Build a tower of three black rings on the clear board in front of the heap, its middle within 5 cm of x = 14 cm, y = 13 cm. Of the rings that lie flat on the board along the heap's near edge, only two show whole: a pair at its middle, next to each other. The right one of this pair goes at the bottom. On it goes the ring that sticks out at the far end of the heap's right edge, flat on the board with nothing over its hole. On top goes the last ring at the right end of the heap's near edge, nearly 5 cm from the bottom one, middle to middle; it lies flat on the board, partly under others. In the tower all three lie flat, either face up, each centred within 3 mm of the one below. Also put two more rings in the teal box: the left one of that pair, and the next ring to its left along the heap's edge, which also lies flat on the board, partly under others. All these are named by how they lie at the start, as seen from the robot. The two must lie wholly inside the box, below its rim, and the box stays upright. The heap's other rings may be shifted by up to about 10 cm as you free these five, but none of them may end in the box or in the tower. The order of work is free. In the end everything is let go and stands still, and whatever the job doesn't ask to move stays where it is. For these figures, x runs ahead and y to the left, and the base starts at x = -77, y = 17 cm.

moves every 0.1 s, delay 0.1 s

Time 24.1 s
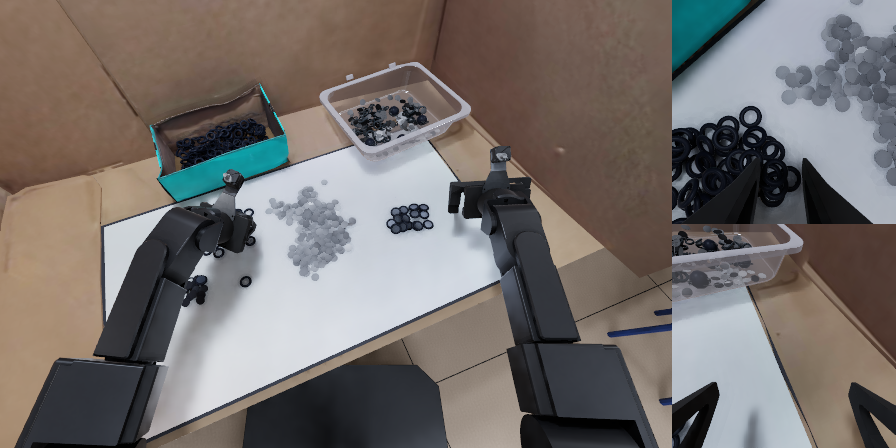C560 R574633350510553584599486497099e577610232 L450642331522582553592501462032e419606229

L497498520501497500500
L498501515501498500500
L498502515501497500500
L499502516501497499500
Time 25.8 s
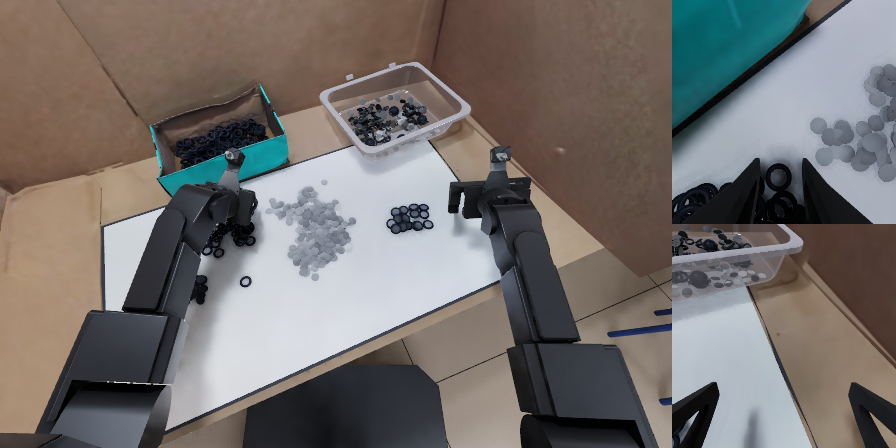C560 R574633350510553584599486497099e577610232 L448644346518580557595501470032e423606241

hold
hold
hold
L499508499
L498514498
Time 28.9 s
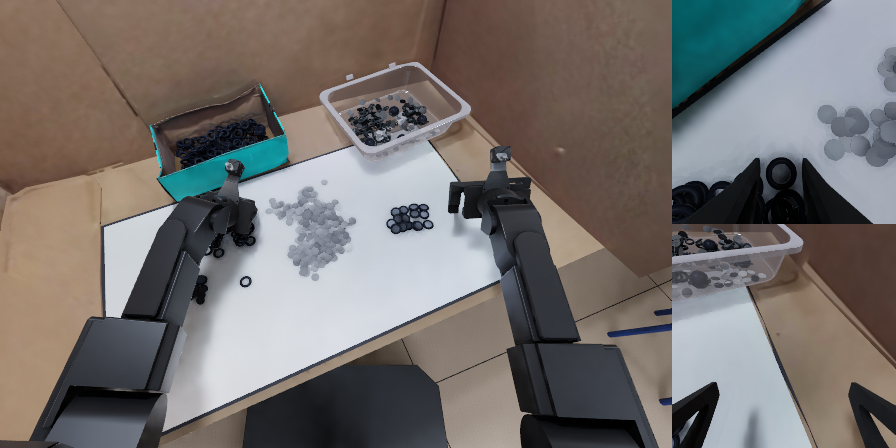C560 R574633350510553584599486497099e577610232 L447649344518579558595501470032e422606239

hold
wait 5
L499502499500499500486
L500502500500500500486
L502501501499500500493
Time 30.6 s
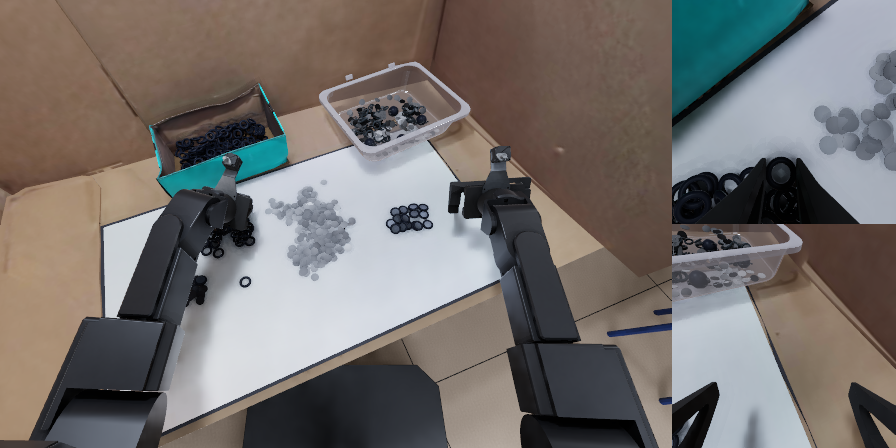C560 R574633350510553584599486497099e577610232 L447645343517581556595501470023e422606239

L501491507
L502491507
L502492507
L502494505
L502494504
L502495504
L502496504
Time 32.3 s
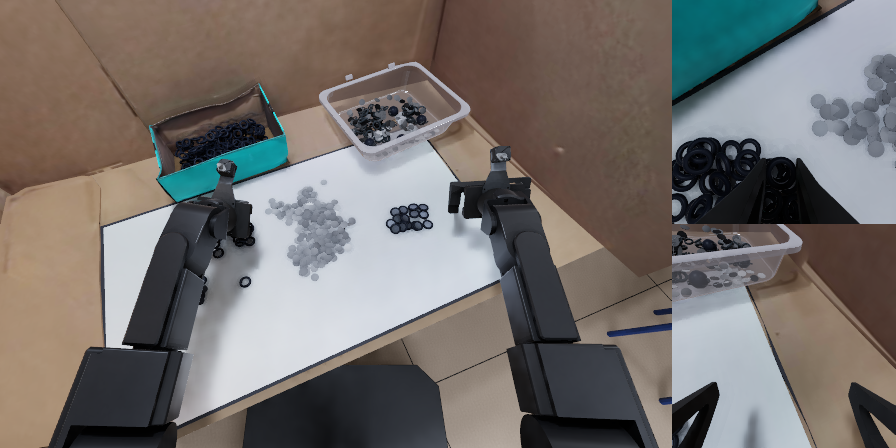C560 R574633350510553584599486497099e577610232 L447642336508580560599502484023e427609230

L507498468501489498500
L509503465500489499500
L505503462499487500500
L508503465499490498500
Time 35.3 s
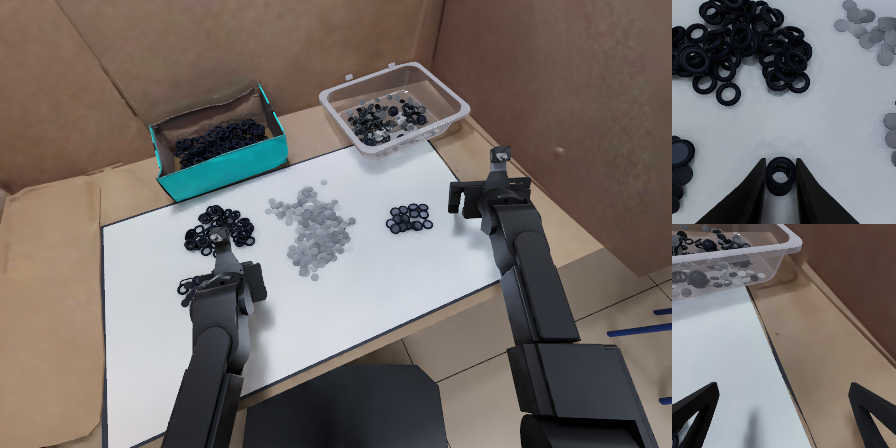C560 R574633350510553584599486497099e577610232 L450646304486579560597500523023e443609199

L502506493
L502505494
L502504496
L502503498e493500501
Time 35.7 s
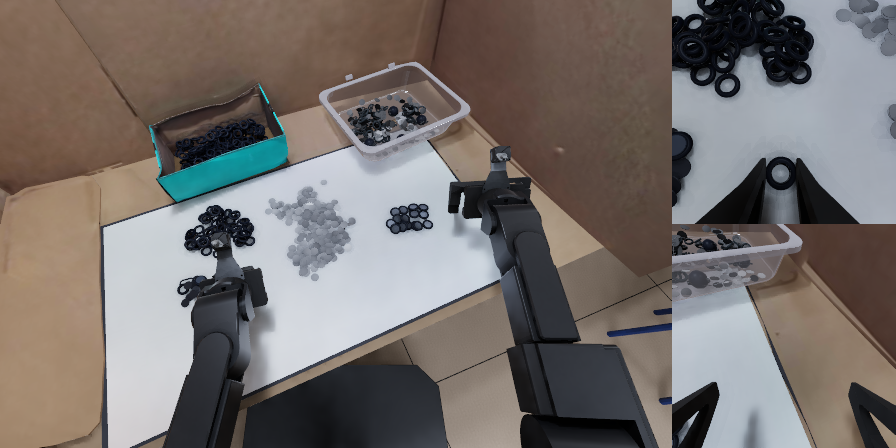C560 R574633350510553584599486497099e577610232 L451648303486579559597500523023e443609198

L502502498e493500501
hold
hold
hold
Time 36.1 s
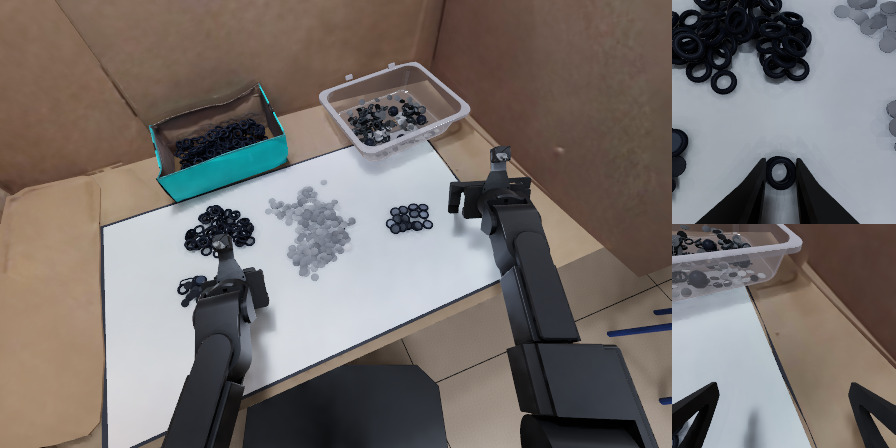C560 R574633350510553584599486497099e577610232 L451648302486579559597500522023e441608198

hold
L497500500
L494499500
L494499500
L495499500
L497499500
L497498501
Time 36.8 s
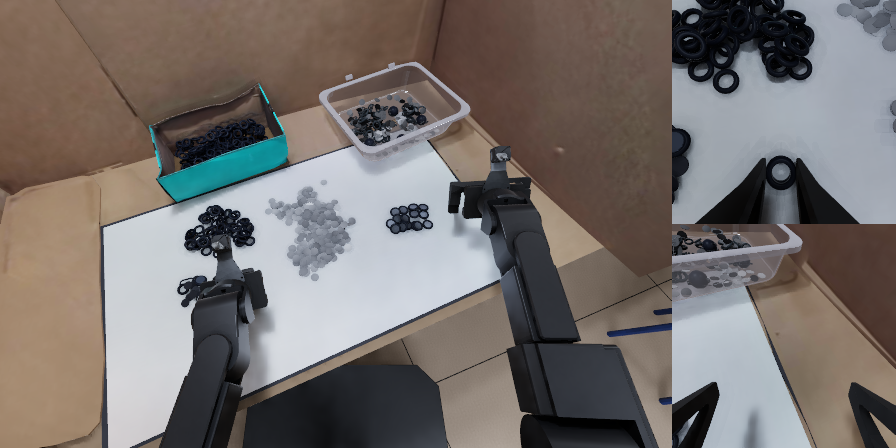C560 R574633350510553584599486497099e577610232 L451648302487580559597500522023e441608198

L498499500
L497499500
L497499500
L498499501
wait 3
L500499501500499500514
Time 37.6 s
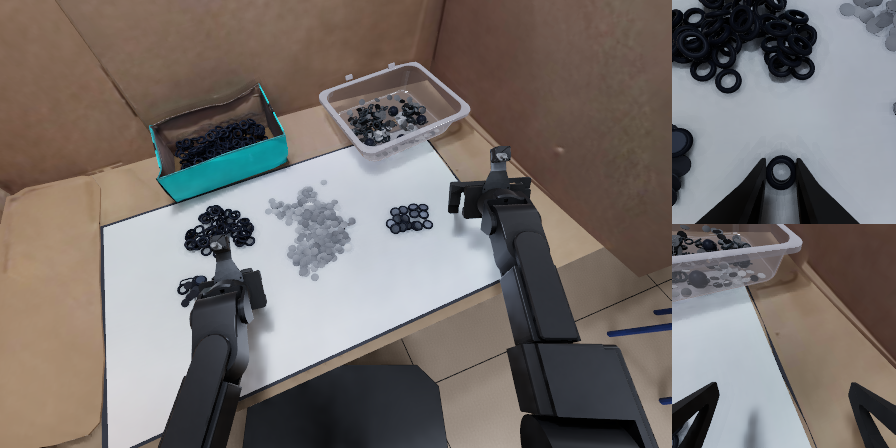C560 R574633350510553584599486497099e577610232 L450648302486580559597500523023e440608198

L500499500500499500511
L501499501501500500507
hold
hold
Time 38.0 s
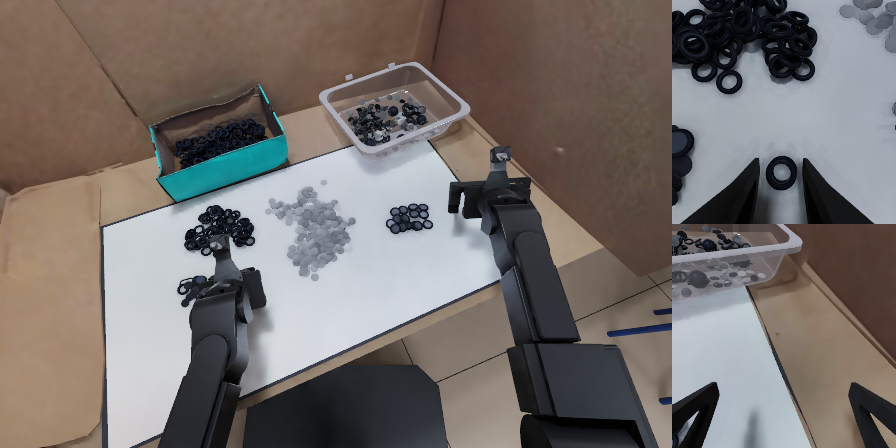C560 R574633350510553584599486497099e577610232 L450648302486579559597500523033e440608198

hold
L501497500
L500493500
L500482500
L500474501
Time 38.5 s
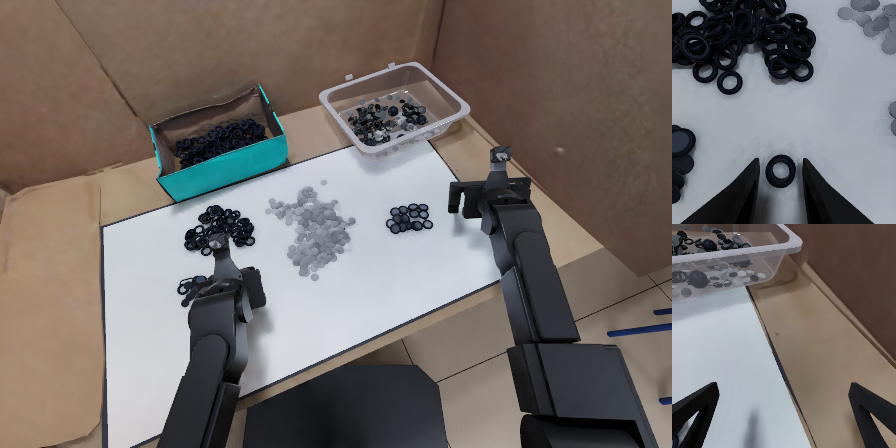C560 R574633350510553584599486497099e577610232 L450647302487580558597499523033e441608198

L492479510501493501500
L484490519500487500500
L483497527499485499500e510510533
L484498529500485499500e509509538
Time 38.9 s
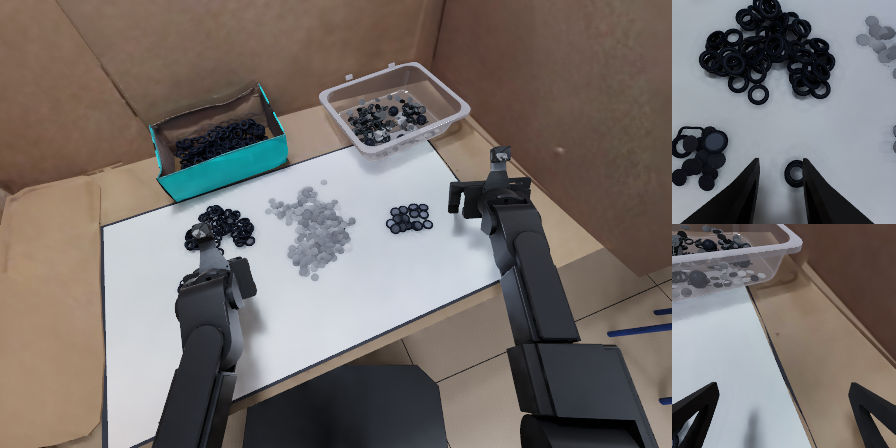C560 R574633350510553584599486497099e577610232 L445641304479581555594500535033e442609201

L492501518500492500500
L493504513499492500500
L492505513498490499500
L492503518499490499500e502504527
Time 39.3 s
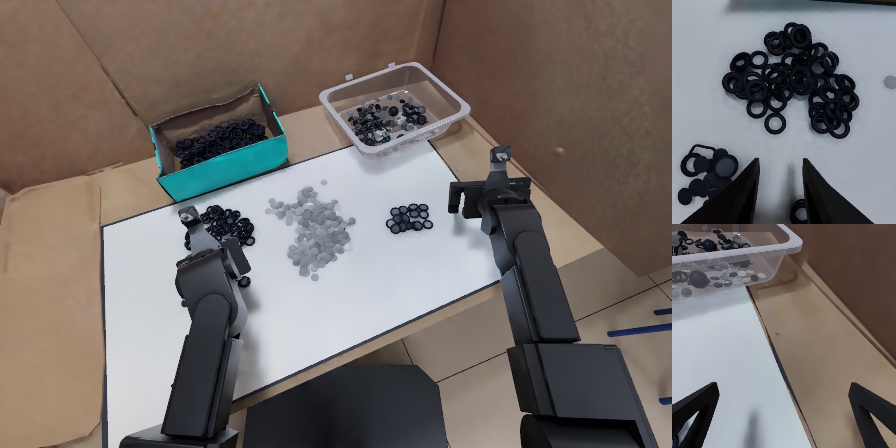C560 R574633350510553584599486497099e577610232 L439641310471581551587501548033e444612210

L496500514500495499500e495502520
L498504510499498500500
L497506508499497501500
L498505510499496500500
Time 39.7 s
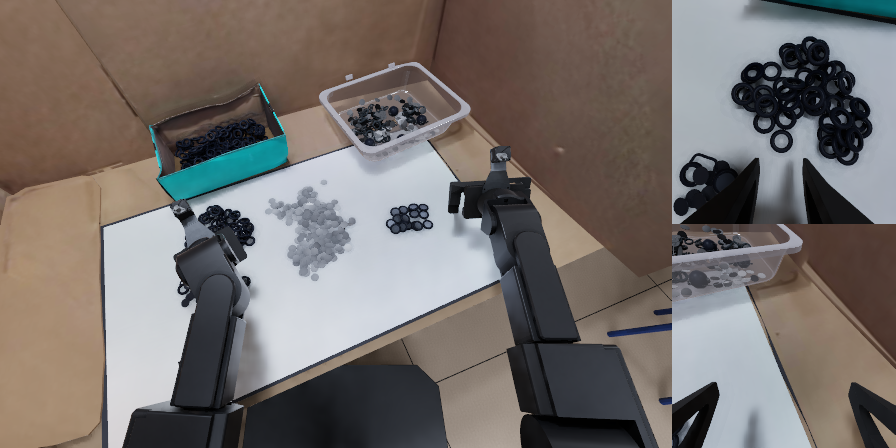C560 R574633350510553584599486497099e577610232 L436641313467582547582500557033e445612217

L499503511500496500500e495501515
L497504510500496500500e494500515
L499505510499498500500
L499504509499498500500
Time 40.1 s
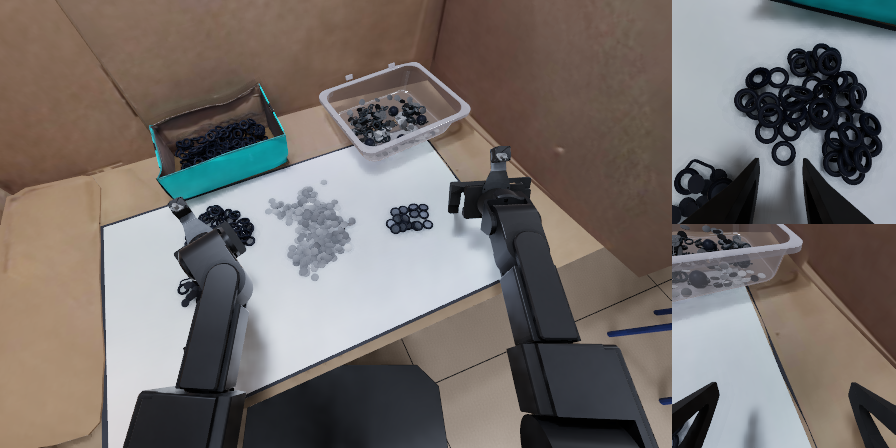C560 R574633350510553584599486497099e577610232 L434643316464583543577500563033e444613221

L500502508
L502501506
L502501504
L502500504
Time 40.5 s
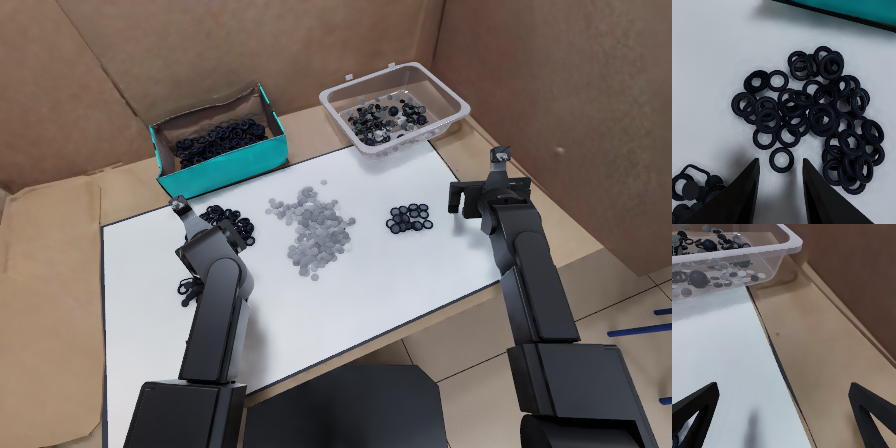C560 R574633350510553584599486497099e577610232 L434643317464583543577501564033e444613222

L502500504
L502500503
L501500502
hold
hold
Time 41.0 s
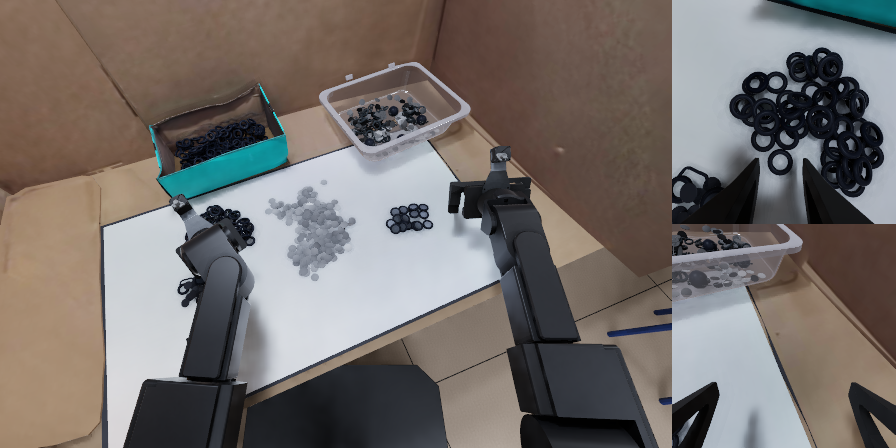C560 R574633350510553584599486497099e577610232 L434643317464583543577501564033e444613223

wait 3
L500506499
L500510499
L501513497
L500512496
L499511495e492499498
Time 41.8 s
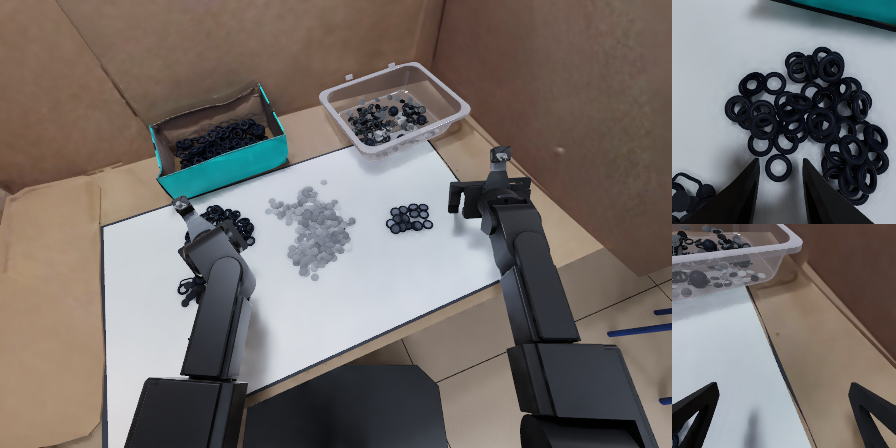C560 R574633350510553584599486497099e577610232 L433646318463582544577501564033e444613223

L499511495e491499498
L498510497
L497508496
L499507496
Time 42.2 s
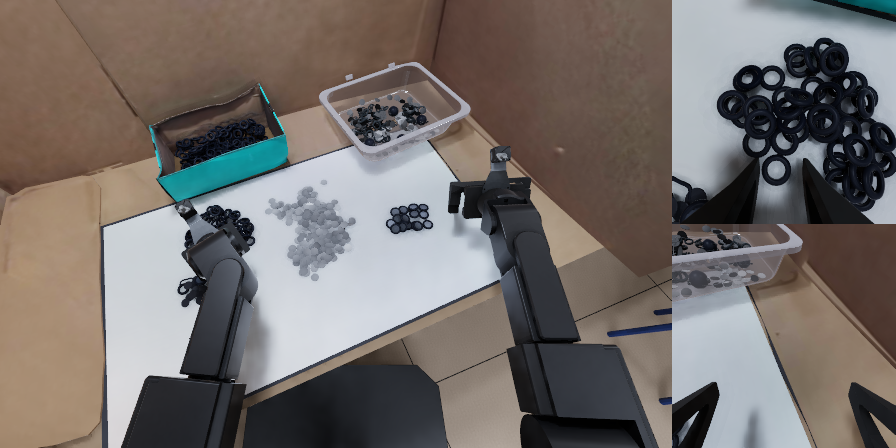C560 R574633350510553584599486497099e577610232 L434649318464582544577500564033e443612223

L499506497
L499505497
L499504496e494499498
L499503496
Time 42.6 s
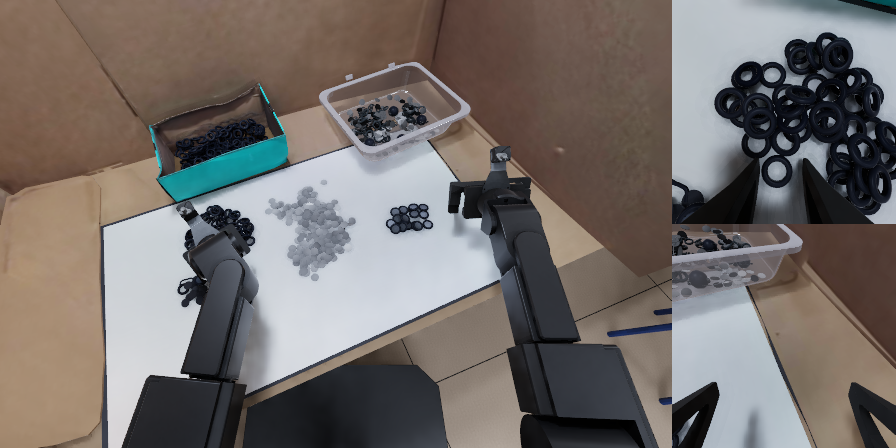C560 R574633350510553584599486497099e577610232 L434650318464583543576500564033e443612224

L498502497
L498502497
L498501498
L498501499
hold
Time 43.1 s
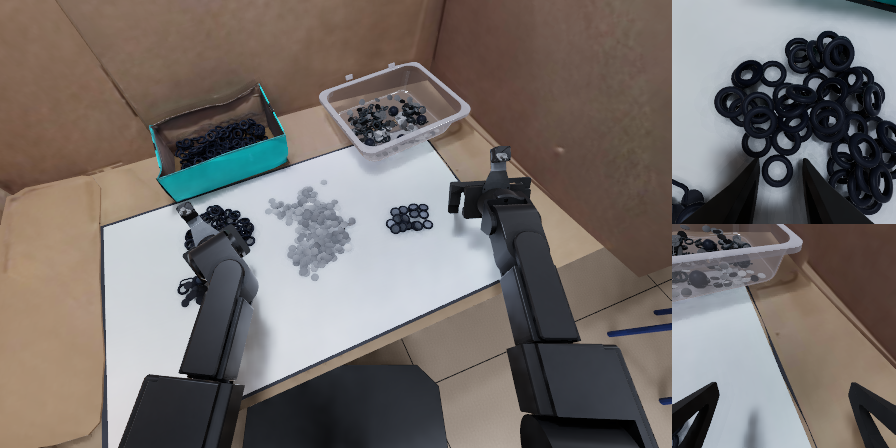C560 R574633350510553584599486497099e577610232 L434650318464582543577500564033e442612224

hold
hold
L500502499500500500486
L501503499500500500486
L501498499500500500492
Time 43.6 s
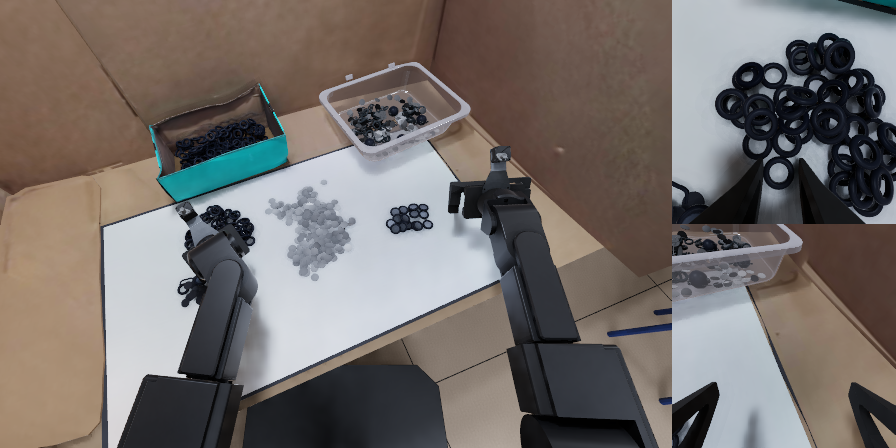C560 R574633350510553584599486497099e577610232 L433650318464582544577500564021e441612224

L501493498
L500483499
L499474500
L499479502
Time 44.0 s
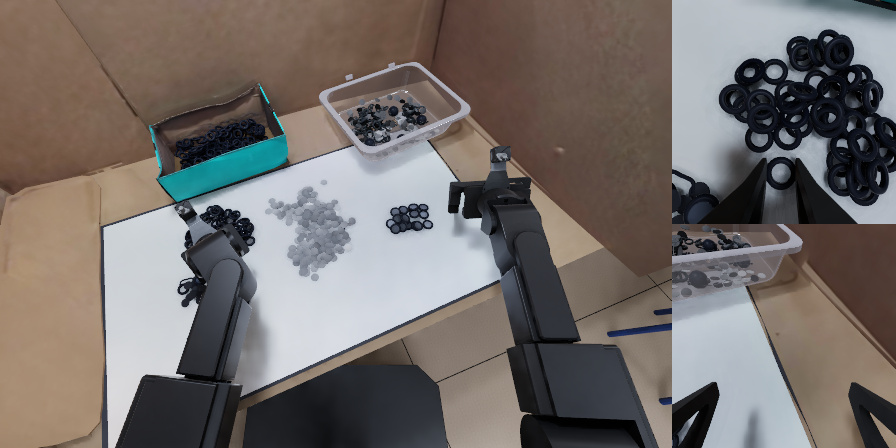C560 R574633350510553584599486497099e577610232 L434646317465584542577501564021e441612224

L499489503
L500496501e496500502
L500497501e496500502
L499497502
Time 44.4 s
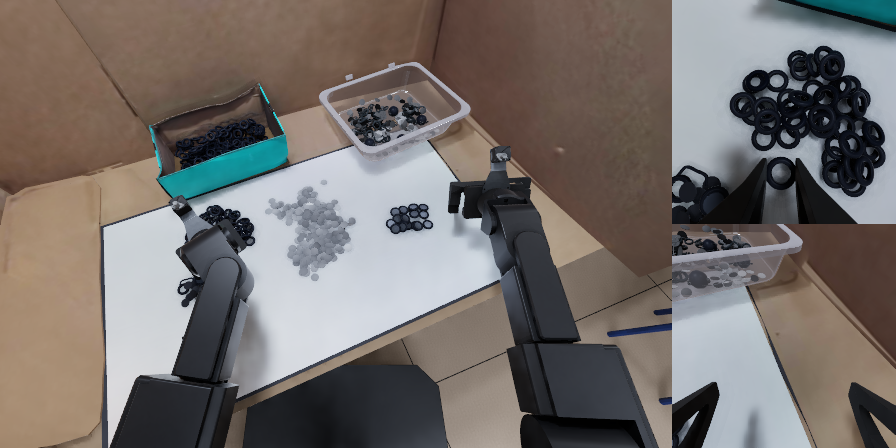C560 R574633350510553584599486497099e577610232 L434644317464583543577500564021e440612224

L500498502
L501498502
L500498501
hold
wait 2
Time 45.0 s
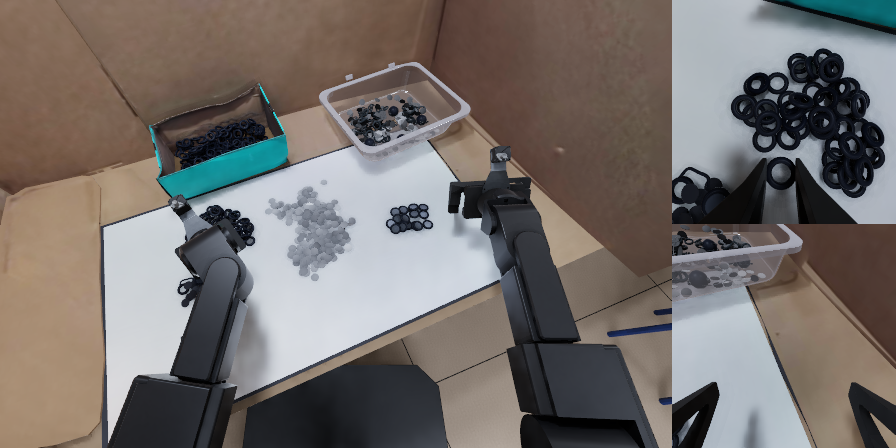C560 R574633350510553584599486497099e577610232 L433643317464583543577500564021e439612225

hold
L501483513499502500500
L501466526499503499500
L496449542503504501500
L494446544504504502500
L494457542502504501500
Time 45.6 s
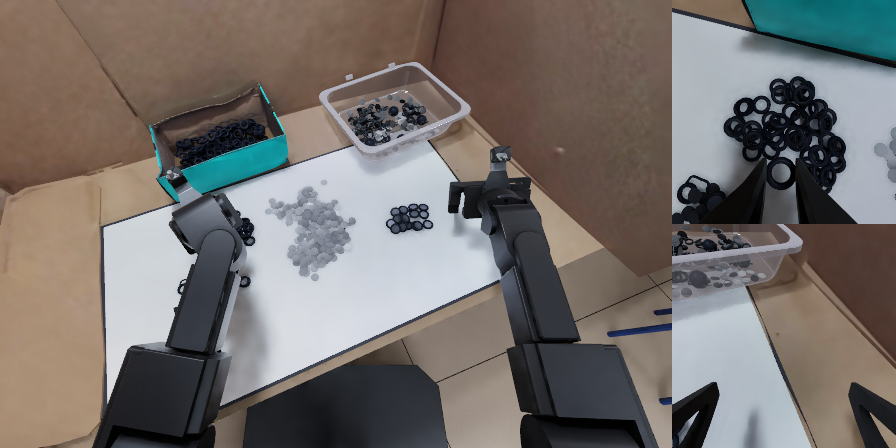C560 R574633350510553584599486497099e577610232 L434632326467585542579500561021e436611235

L494464543501504501500e498490543
L491474543501503502500e502490540
L489485538500500500500
L493494532498500499500
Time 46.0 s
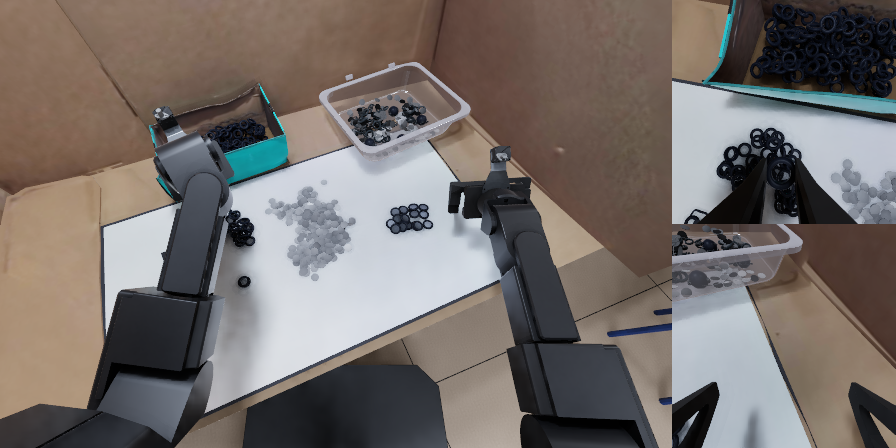C560 R574633350510553584599486497099e577610232 L432617344468583546583501556021e434606253

L493497534498501498500
L491498536498502499500
L488499535
L487504535498501499500e503486528
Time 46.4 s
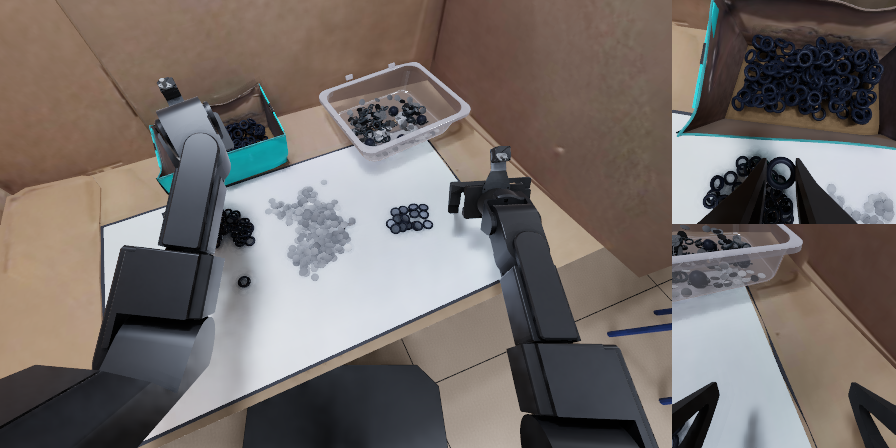C560 R574633350510553584599486497099e577610232 L432615356471583547585500553021e434602263

L485508535e503485527
L488511532497500498500
L493520528496502498500
L492527524497501498500
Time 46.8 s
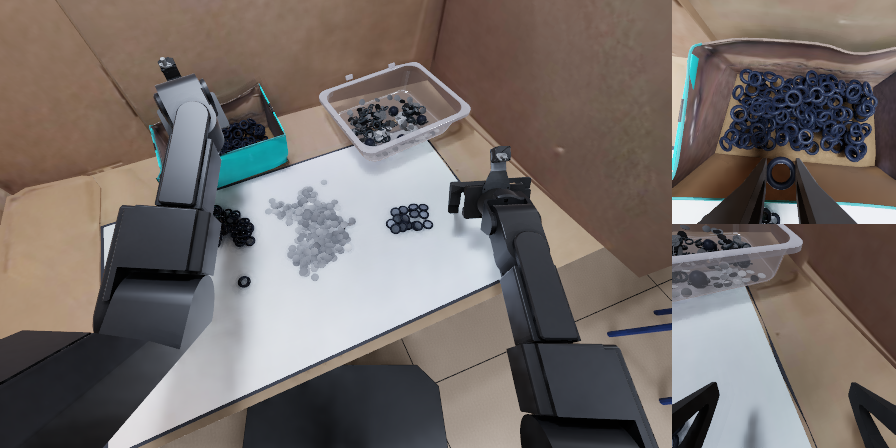C560 R574633350510553584599486497099e577610232 L427616370472583548587501550021e434596273

L491532518496500498500
L495523509496500498500
L497519505497500498500
L498518505
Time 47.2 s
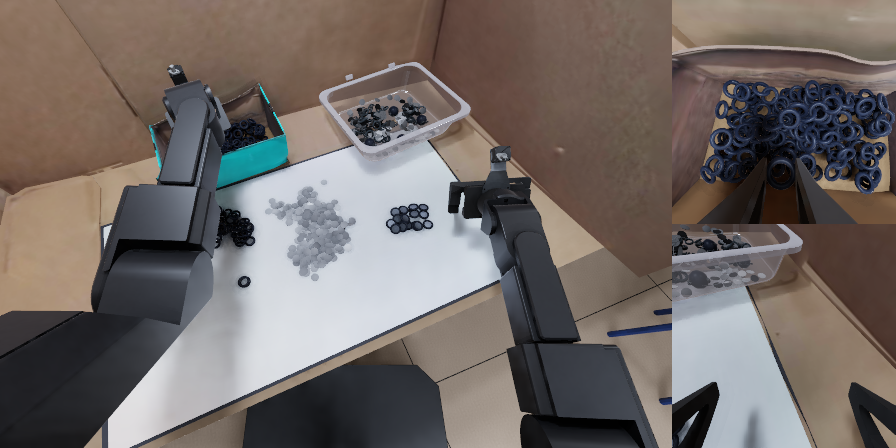C560 R574633350510553584599486497099e577610232 L425625377473584547588502548021e434593278

L498519503
L500517502498501498500
L501513503
L500510502
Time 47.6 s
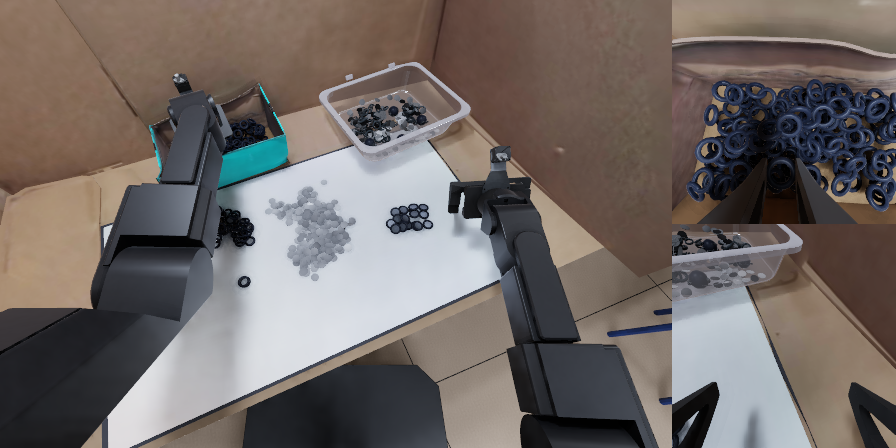C560 R574633350510553584599486497099e577610232 L424630378473585546588502547021e434592279

L500509502
L500509503
L501509503
L502508502
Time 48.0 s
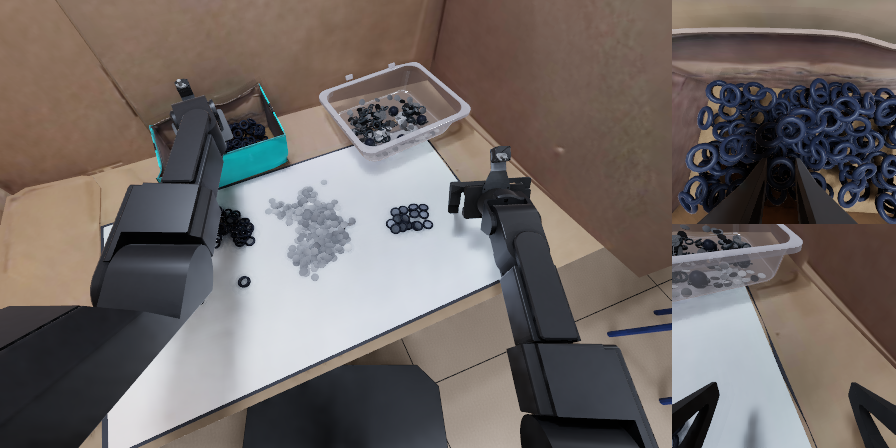C560 R574633350510553584599486497099e577610232 L423633379473584546588503547021e434592279

L502506501
L503504501
L504501502
L504500502
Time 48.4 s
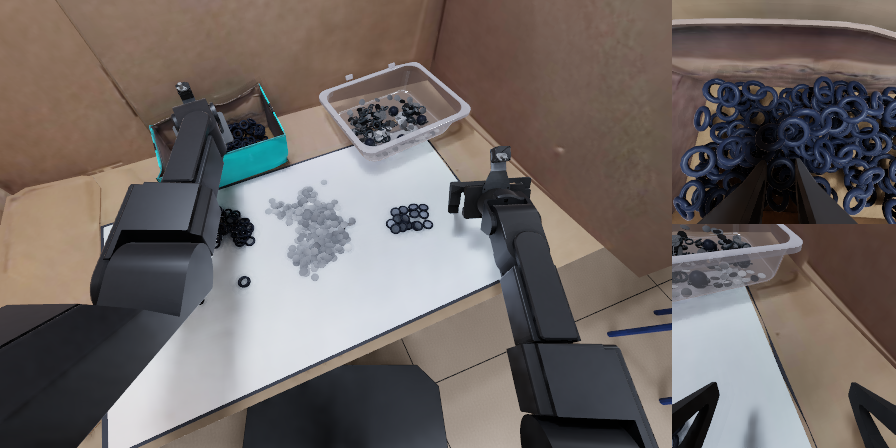C560 R574633350510553584599486497099e577610232 L423635379473585546588503547021e434591280

L503500502
L503501501
L503501501
L503501500
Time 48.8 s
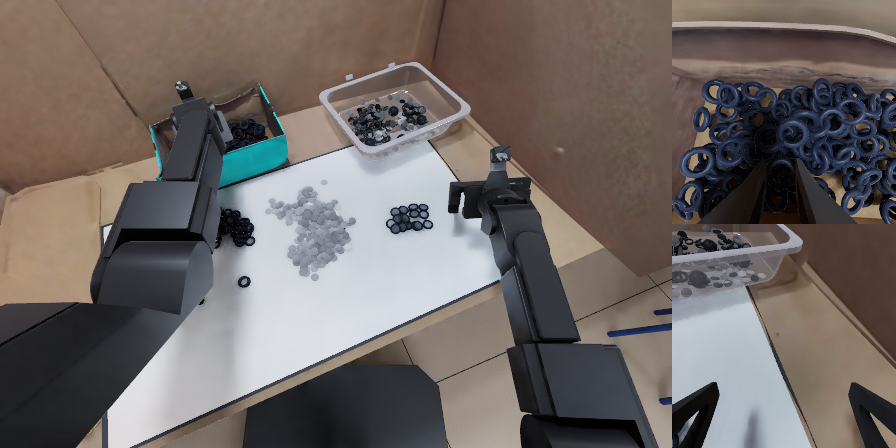C560 R574633350510553584599486497099e577610232 L423634379474585546588502547021e434591280

L502501500
hold
hold
hold
L500500500500501500512
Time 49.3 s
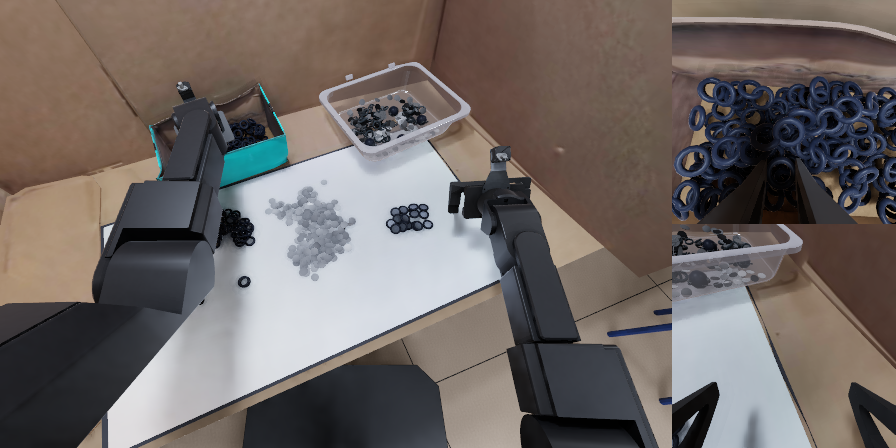C560 R574633350510553584599486497099e577610232 L423635379474585546588501547021e435591280

L500500500500501500512
L499500500500500500508
hold
hold
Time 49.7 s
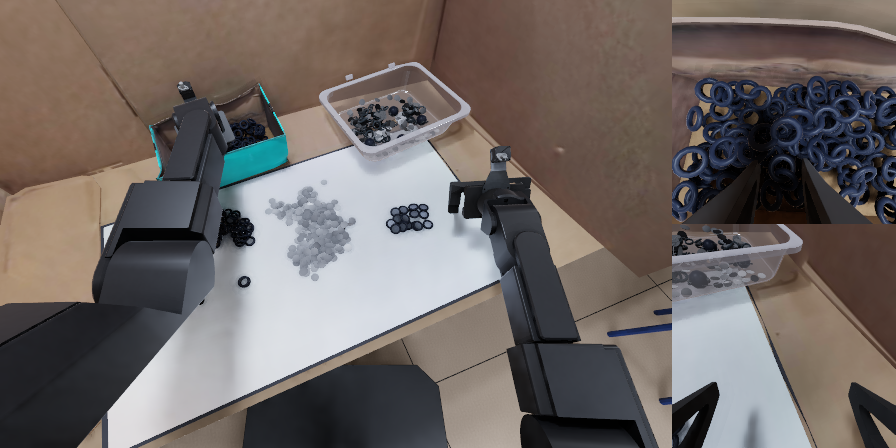C560 R574633350510553584599486497099e577610232 L424635379475585546589501546032e435591280

hold
L501482493
L503464487
L503450483505501503500
L504456475504502503500
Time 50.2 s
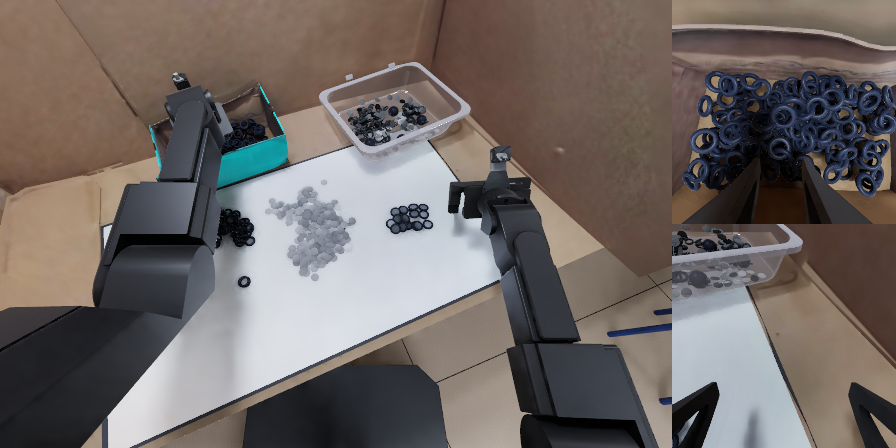C560 R574633350510553584599486497099e577610232 L426626376478587544588498547032e434593278

L501472466504503504500
L498482465505503505500
L499490467504503505500
L500495466504504504500
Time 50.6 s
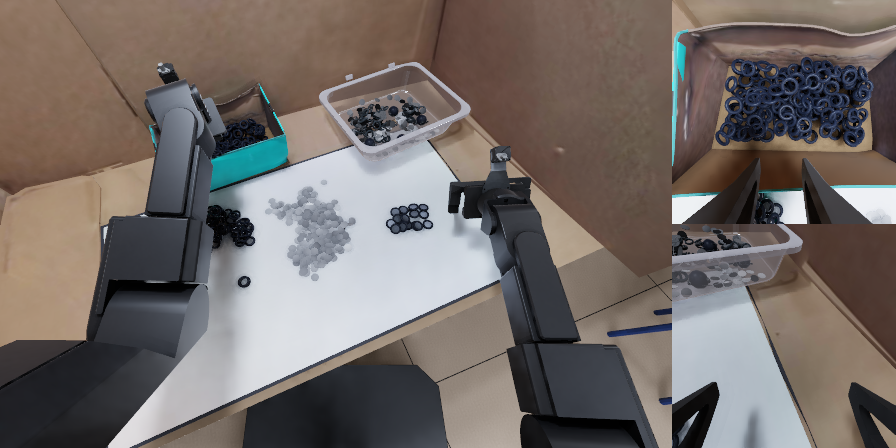C560 R574633350510553584599486497099e577610232 L428616364479585548590498544032e432599268

L500496463504504504500
L500499465503504504500
L501503465502504504500
L501503464503504503500
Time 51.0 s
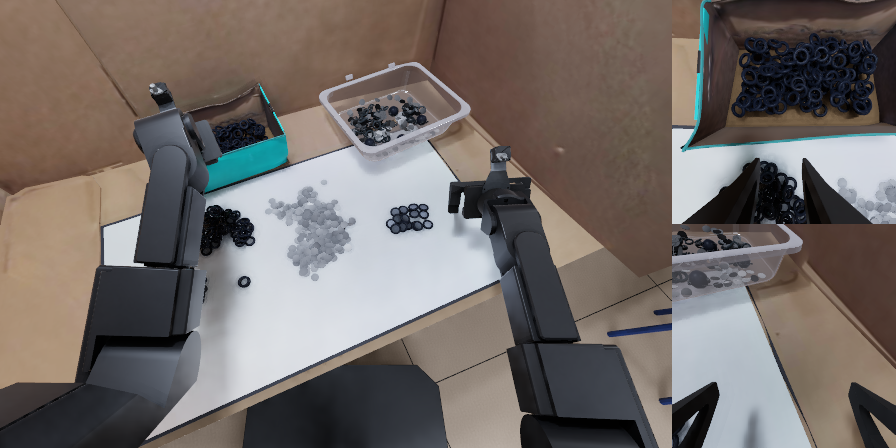C560 R574633350510553584599486497099e577610232 L429616352479582552591498541032e430604255

L500505465503504503500
L500510464502504503500
L499511465503504503500
L499512467502504502500
